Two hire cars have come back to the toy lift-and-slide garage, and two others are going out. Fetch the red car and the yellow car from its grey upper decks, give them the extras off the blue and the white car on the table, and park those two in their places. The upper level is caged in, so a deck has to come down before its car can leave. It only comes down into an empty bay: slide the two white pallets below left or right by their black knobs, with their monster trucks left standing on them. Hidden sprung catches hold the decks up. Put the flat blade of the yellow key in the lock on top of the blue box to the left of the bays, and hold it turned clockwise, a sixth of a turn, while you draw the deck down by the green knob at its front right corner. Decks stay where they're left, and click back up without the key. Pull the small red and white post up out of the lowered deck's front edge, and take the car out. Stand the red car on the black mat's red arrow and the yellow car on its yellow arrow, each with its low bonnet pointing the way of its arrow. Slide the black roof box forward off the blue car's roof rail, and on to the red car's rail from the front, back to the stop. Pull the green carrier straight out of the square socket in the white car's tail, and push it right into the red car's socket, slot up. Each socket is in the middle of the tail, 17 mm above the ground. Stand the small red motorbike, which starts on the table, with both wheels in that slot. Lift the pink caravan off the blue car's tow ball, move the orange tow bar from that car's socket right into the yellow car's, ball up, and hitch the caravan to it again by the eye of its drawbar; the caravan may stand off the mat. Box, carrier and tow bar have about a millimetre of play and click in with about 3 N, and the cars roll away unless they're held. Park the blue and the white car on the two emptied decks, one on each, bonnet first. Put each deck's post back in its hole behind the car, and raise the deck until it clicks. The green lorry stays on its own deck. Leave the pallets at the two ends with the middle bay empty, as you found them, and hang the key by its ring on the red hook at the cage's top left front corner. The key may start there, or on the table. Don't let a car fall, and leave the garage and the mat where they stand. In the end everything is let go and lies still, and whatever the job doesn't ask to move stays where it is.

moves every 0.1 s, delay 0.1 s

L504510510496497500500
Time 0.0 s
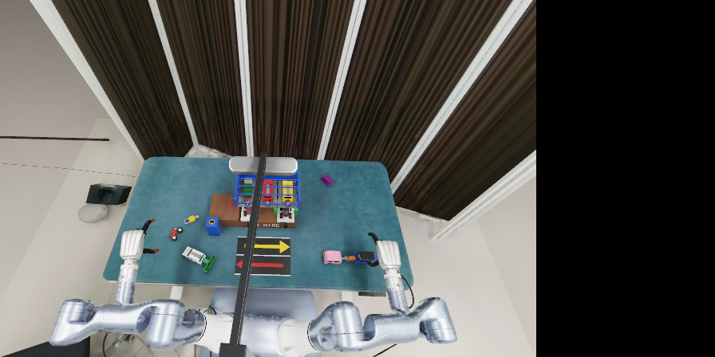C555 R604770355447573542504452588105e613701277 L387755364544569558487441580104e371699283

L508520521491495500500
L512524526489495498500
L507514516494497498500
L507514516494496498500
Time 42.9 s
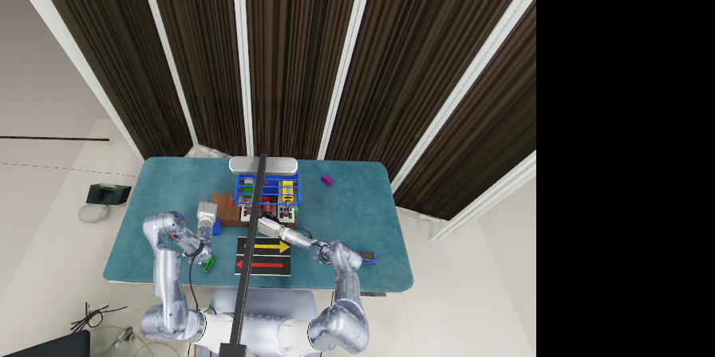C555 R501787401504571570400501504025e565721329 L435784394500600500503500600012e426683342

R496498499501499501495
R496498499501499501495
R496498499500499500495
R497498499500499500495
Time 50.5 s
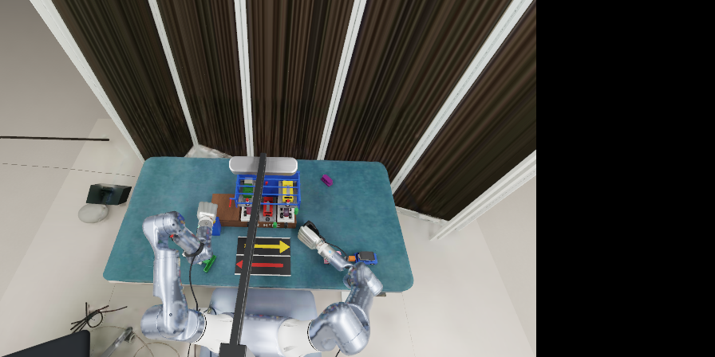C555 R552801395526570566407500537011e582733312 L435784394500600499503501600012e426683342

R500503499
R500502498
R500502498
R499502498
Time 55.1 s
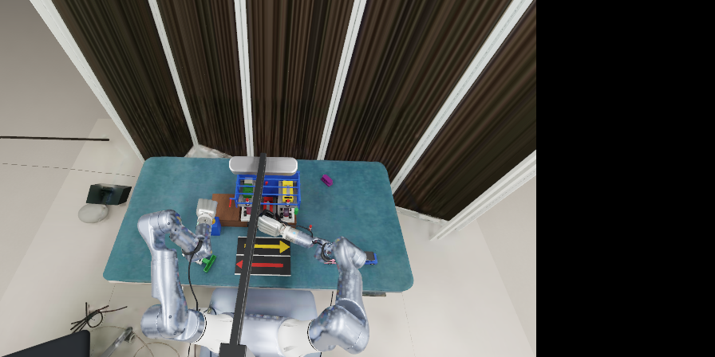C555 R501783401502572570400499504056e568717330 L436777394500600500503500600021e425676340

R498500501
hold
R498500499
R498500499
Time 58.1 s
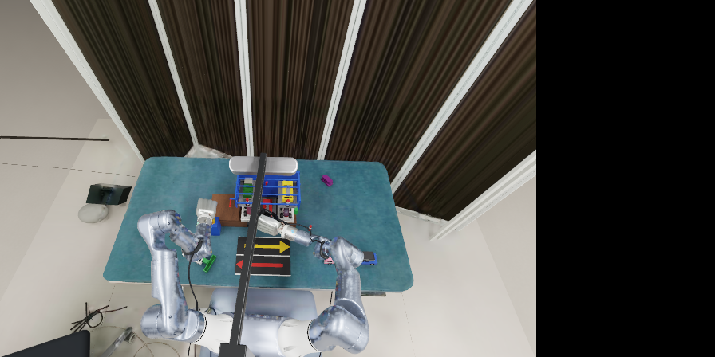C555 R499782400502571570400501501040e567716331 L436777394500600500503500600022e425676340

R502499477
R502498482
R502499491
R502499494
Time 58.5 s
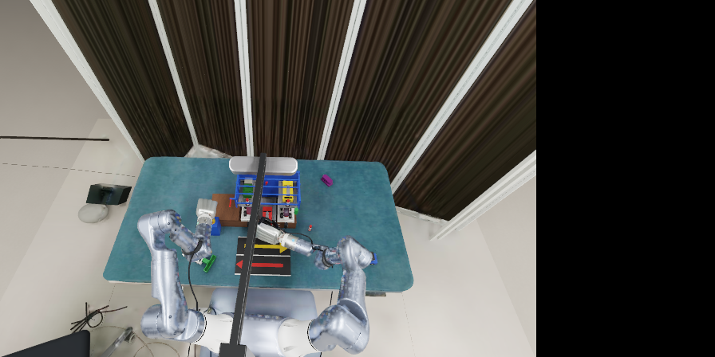C555 R499782391501572569400500501040e572714330 L436777394500600500503500600022e425676340

R502498493
R502499492
R502499493
R502499494
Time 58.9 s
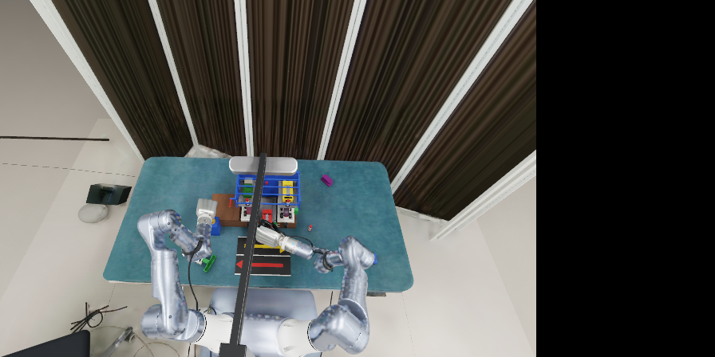C555 R499782388501572569400500502040e573714329 L436777394500600500503500600022e425676340

R502499494
R502499495
R502499497
R502499499
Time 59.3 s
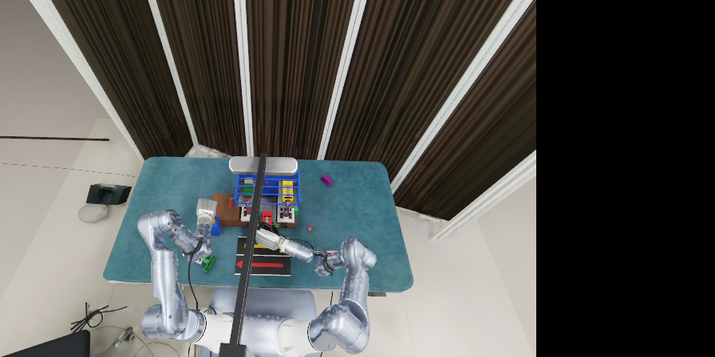C555 R499782385501572569400500502040e575714329 L436777394500600500503500600022e425676340

R502499501
R502499502
R502499502
R502499502
R502499502
R502499502
R501499501
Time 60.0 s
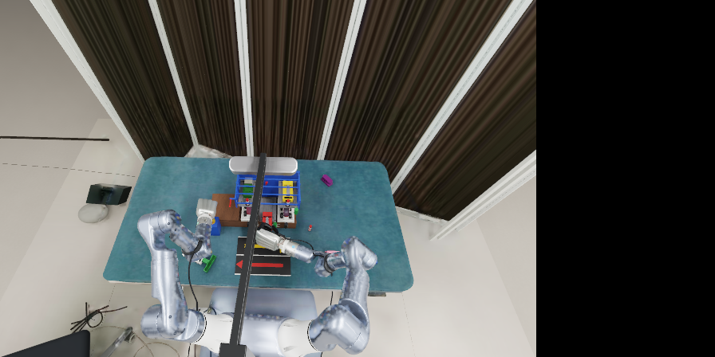C555 R499782385501572569400500502040e575713329 L436777394500600500503500600022e425676340

hold
hold
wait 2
R499488481501504500490
R498476462501508500490
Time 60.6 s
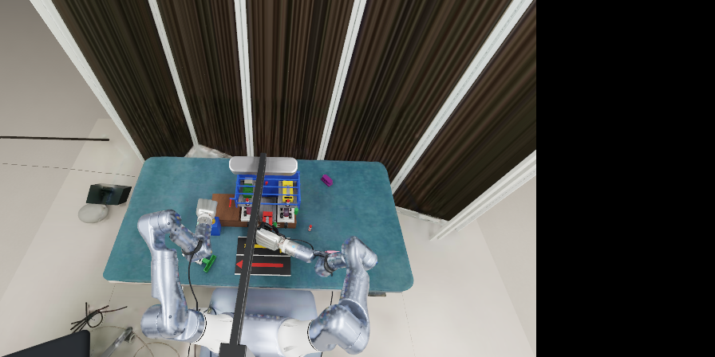C555 R499781384503571571400501504040e576714328 L436777394500600500503500600022e425676340

R504485456496508503490
R516497464496507503490
R524502471498508501490
R515501482499505501490
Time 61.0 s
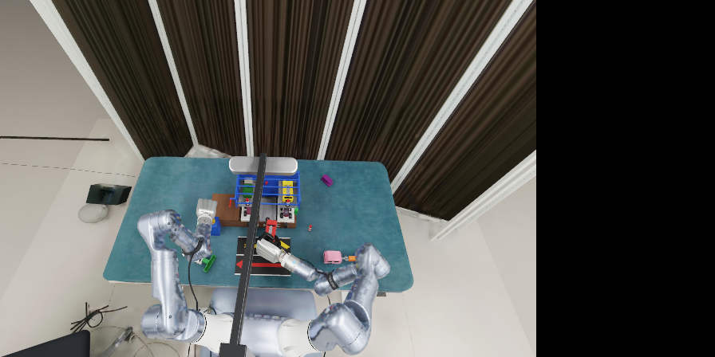C555 R503776370511570570401501514040e585715322 L436777394500600500503500600022e425676340

R515505483499505502490
R522507480500507501490
R525511474498507501490
R515506484499505501490
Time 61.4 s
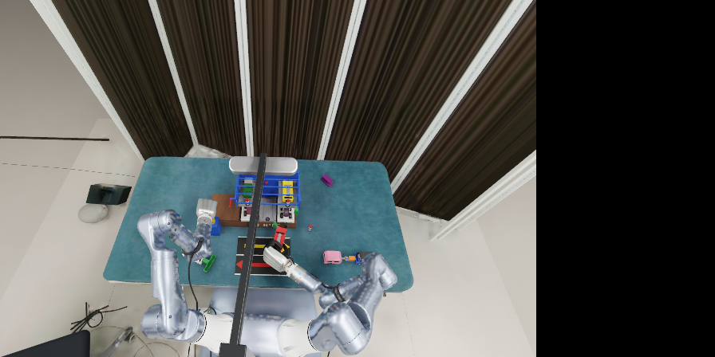C555 R512778362517571569403500523040e590720315 L436777394500600500503500600022e425676340

R515510486500505501490
R520515483500507501490
R525521480499508500490
R515513488500505501490
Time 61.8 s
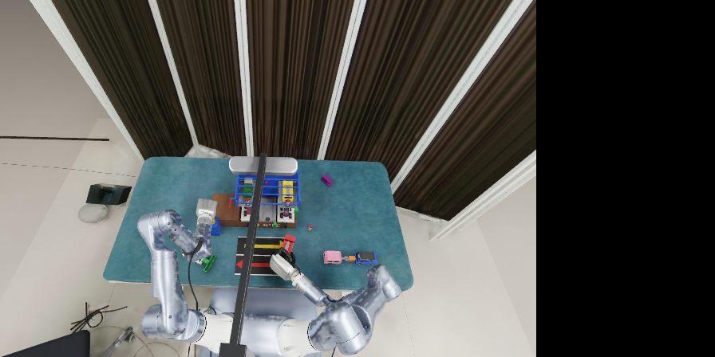C555 R520783355523571566405500532040e593725307 L436777394500600500503500600022e425676340

R514515490500506500490
R517521489500508500490
R519525487500508500490
R511515491500505501490
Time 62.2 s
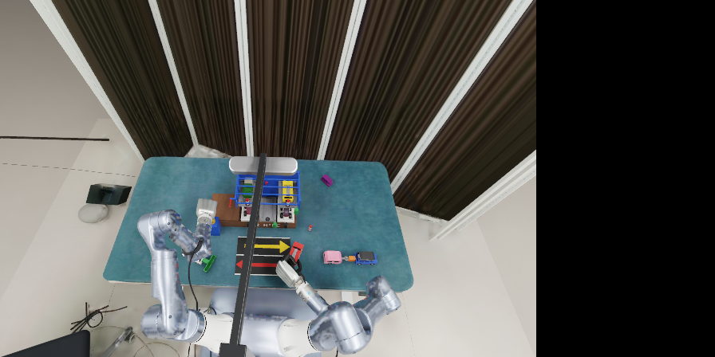C555 R527791351530571564409501542040e593732300 L436777394500600500503500600022e425676340

R508513493500503501490
R508513494501503501490
R509514494500504500490
R505510495500503500490
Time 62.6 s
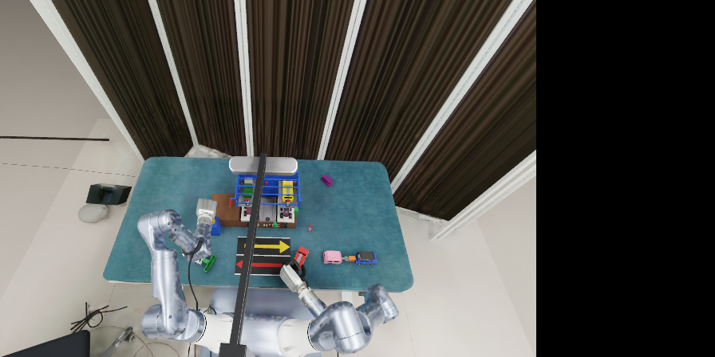C555 R532797348533571562412500547040e592736294 L436777394500600500503500600022e425676340

R502506497
R500506498
R500507498
R500507498500501501490
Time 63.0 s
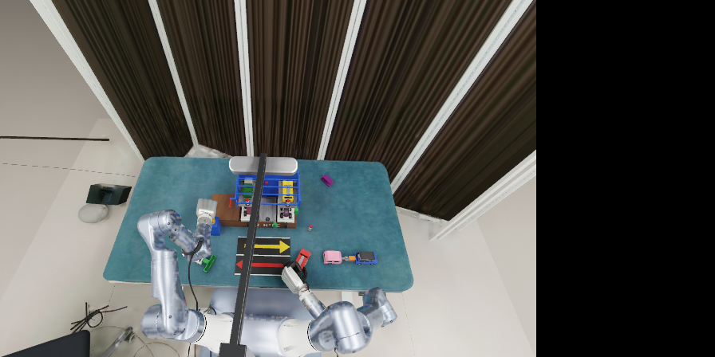C555 R533800347535571561413500549040e591738292 L436777394500600500503500600022e425676340

R499507499
R499507499
R499506499
R499503499
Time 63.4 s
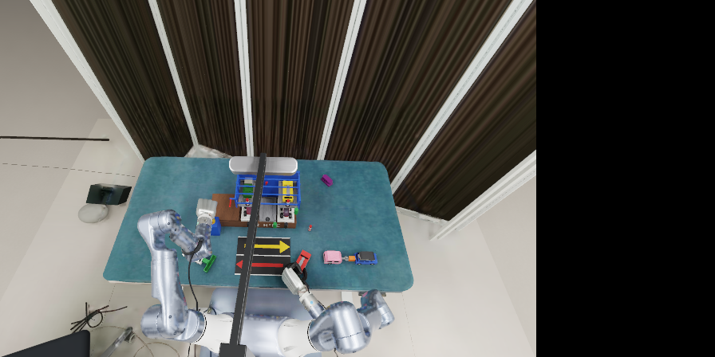C555 R534803347535572560413500550040e589740291 L436777394500600500503500600022e425676340

R498500499
R498500498
R498500498
R498500499
R498500499
R498500499
R498500499
R498500499
R498500499
hold
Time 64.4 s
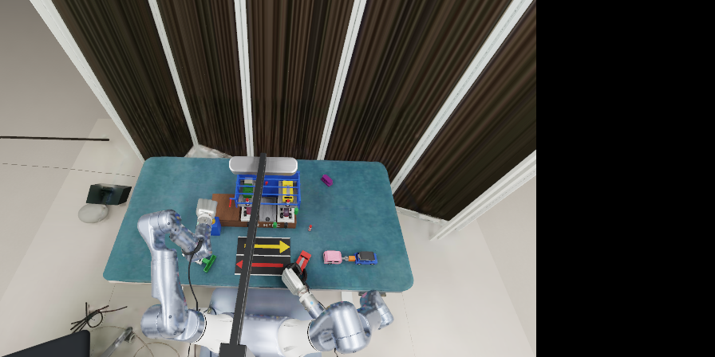C555 R534803347535571561413500550040e589740291 L436777394500600500503500600022e425676340

hold
hold
hold
R500500500500500500523
R500500500500500500523
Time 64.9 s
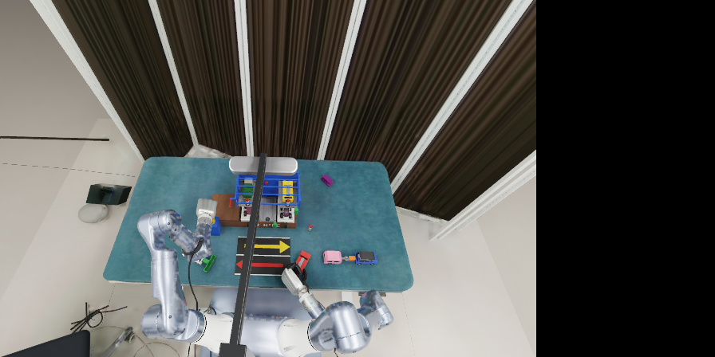C555 R534803346535571561413500550041e589741291 L436777394500600500503500600022e425676340

R500500500500500500511
hold
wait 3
R497490495500500500507
R494479490500500500507
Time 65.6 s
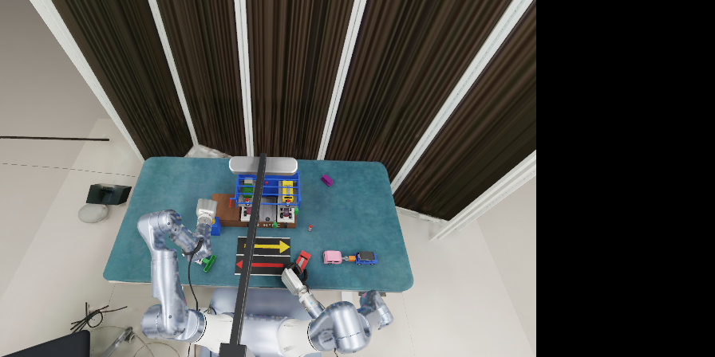C555 R533802346535571561413500550053e590740291 L436777394500600500503500600022e425676340

R497479492493500504505
R500483497487501508500
R504489504485501508500
R504494507484500508500
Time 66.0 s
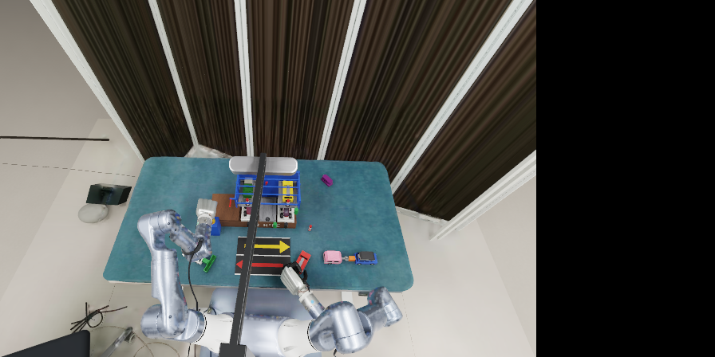C555 R532795344529580552414499551055e595734293 L436777394500600500503500600022e425676340

R506497509485500508500
R505497509485500508500
R506498509485499507500
R506497510485499507500
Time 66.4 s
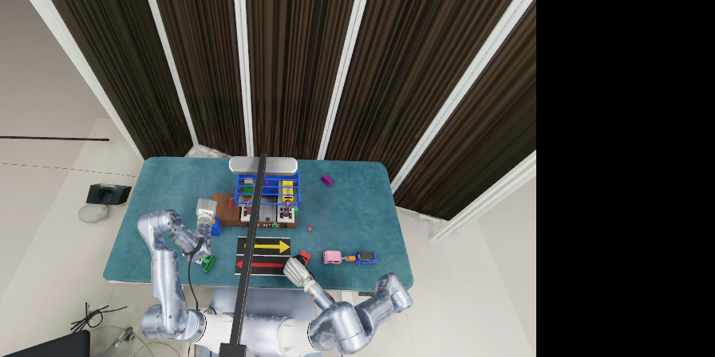C555 R533795346517594531414498552055e600721301 L436777394500600500503500600022e425676340

R507497511486499507500
R506497511486499507500
R507497511486499506500
R508497512486499506500
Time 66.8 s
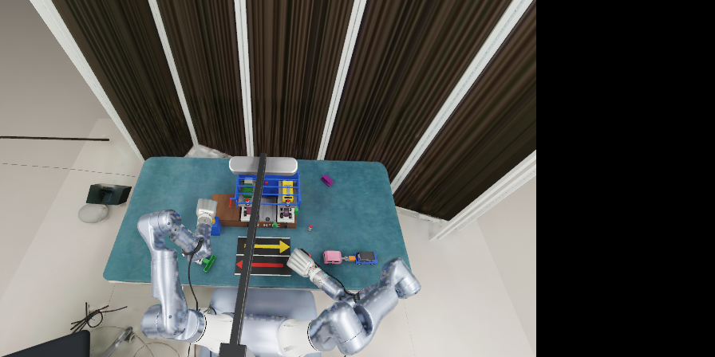C555 R535794349502600508415498552056e601707308 L436777394500600500503500600022e425676340

R508498512487499506500
R509498512487499506500
R509499512487499506500
R510499513487499506500
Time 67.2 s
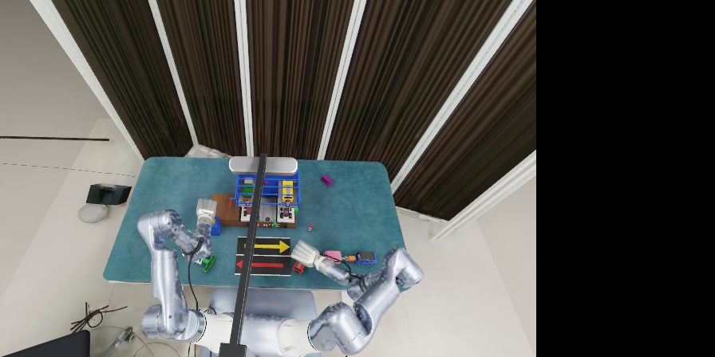C555 R537794352488598485415498553056e599697314 L436777394500600500503500600022e425676340

R509500512487499506500
R509500513488499505500
R506500509494499502500
R503503505498499501500
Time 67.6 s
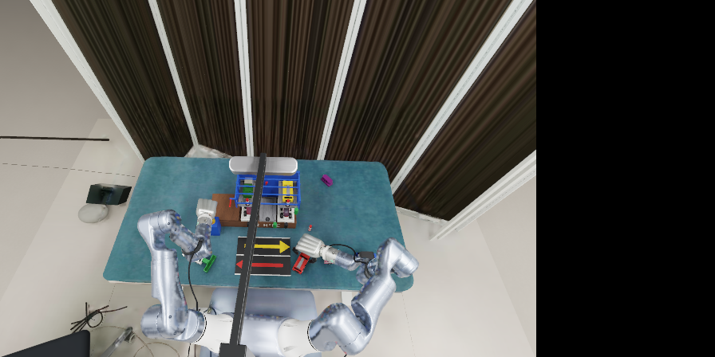C555 R540794356478591466415499553056e595693318 L436777394500600500503500600022e425676340

R499506499495499503500
R500508501495499502500
R500507502496499502500
R500506501497500502500
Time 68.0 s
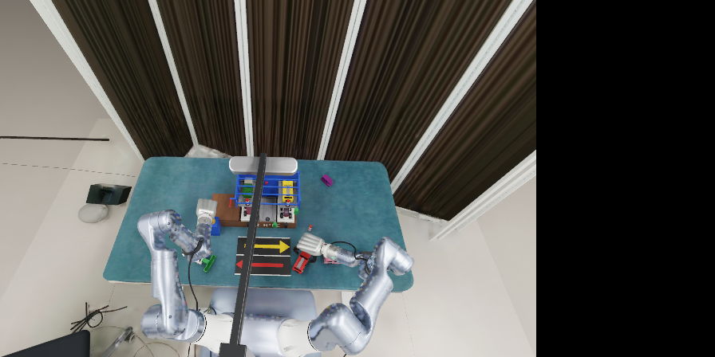C555 R540796356474588460415500553056e593695320 L436777394500600500503500600022e425676340

R500503501
hold
hold
hold
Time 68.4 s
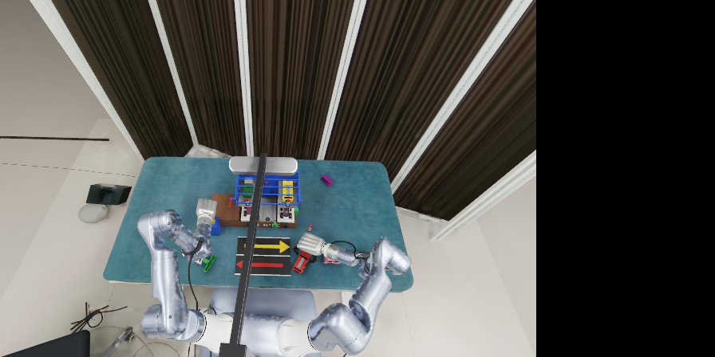C555 R540797356473587458415500553056e592697321 L436777394500600500503500600022e425676340

R498506498
R497513497500499500500
R497514496
R497511497500499500500
R498507498
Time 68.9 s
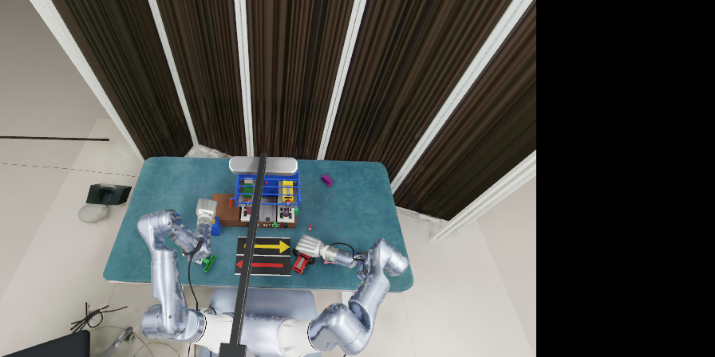C555 R539801355474587458415500552056e592700321 L436777394500600500503500600022e425676340

R499504499
R500502499500500500468
R501501500500500500468
R501500500500500500489
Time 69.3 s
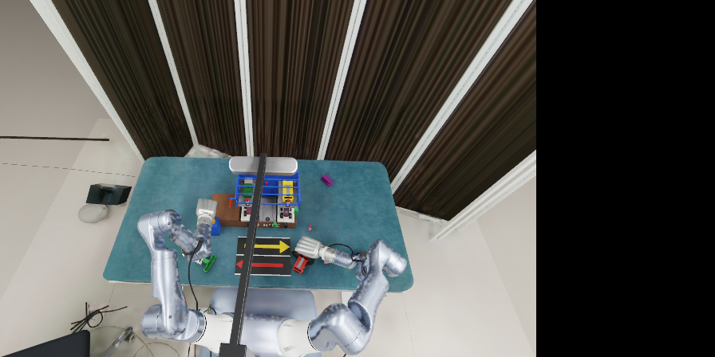C555 R538803355474587457414500552042e592702321 L436777394500600500503500600022e425676340

R501500500500500500492
R500500499500500500492
R500500500500500500492
R500497500
R500494500
R501485501
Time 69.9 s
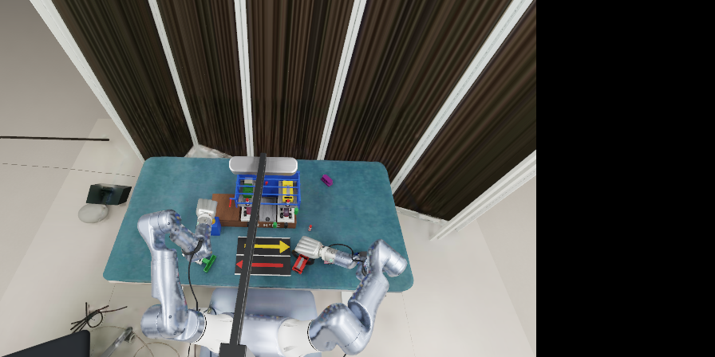C555 R538802354474586457414499552040e592701321 L436777394500600500503500600023e425676340

R501478501
R501484502
R501494502
hold
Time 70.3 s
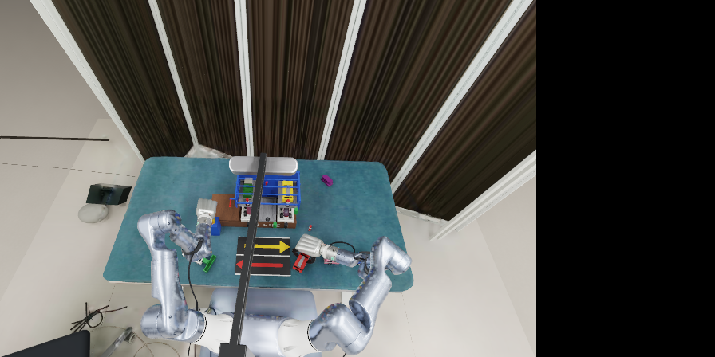C555 R538797354474586457414499551040e593696321 L436777394500600500503500600023e425676340

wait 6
R494500504500507500490
R489500506500515500490
R486500504499519501490
R485501502498519501490
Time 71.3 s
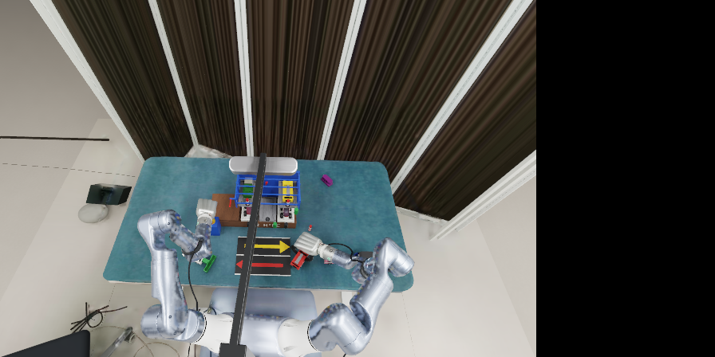C555 R536796358470588463422499563040e594696319 L436777394500600500503500600023e425676340

R484501502497519502490
R482501501497519503490
R482501502498519503490
R481500503499519503490
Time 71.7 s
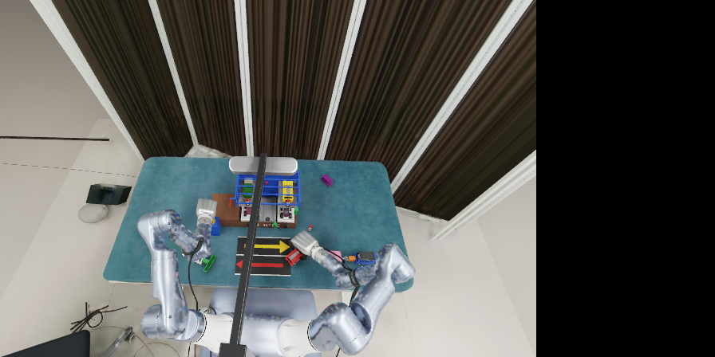C555 R532797360462588472442500581040e596702317 L436777394500600500503500600023e425676340

R481500504499519503490
R481500505499518503490
R481500505499518502490
R482500505500518502490
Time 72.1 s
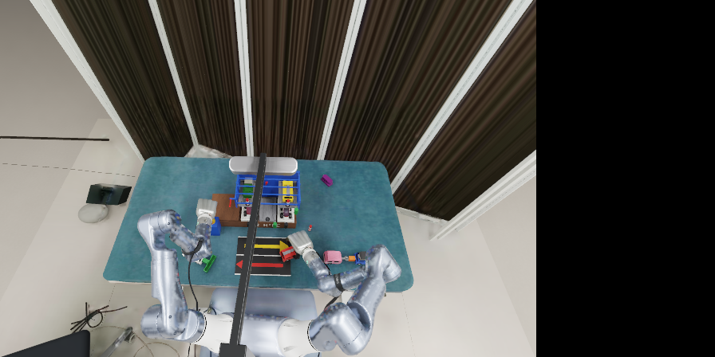C555 R526797363454587483466500594040e589712320 L436777394500600500503500600023e425676340

R481500505500518502490
R482500505500518501490
R483500506500519501490
R484501507500519501490
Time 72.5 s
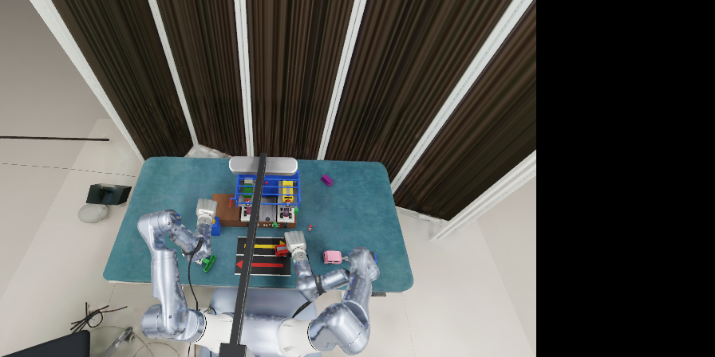C555 R520797366451587496491500600040e577724322 L436777394500600500503500600023e425676340

R485502506500518501490
R486503505500516501490
R490503503500511501490
R494505502500506500490
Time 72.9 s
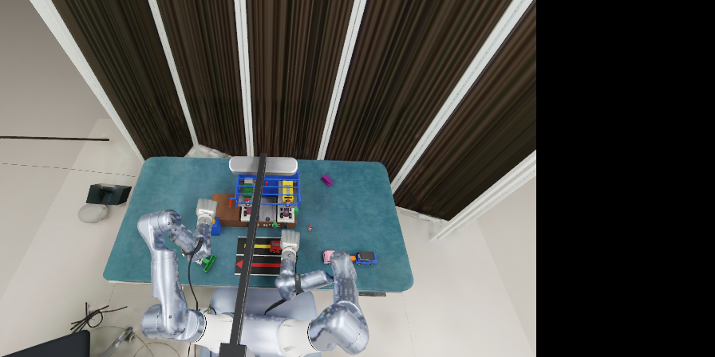C555 R515798369451587507515500599040e564732322 L436777394500600500503500600023e425676340

R498507501500504500490e487500503
R498508500e488498504
R499508501500502499490
R499508501
